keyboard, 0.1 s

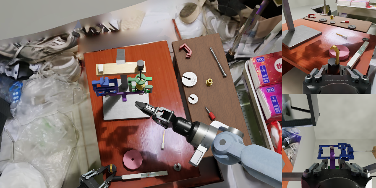R -7 1113 312, -89 0 45, 0 -100 0, 26. L -101 1331 141, 64 49 59, 68 0 -74, 30. Camera 1352, 0 95 30, 100 0 0

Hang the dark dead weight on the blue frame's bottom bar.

L> r11 w1 x30
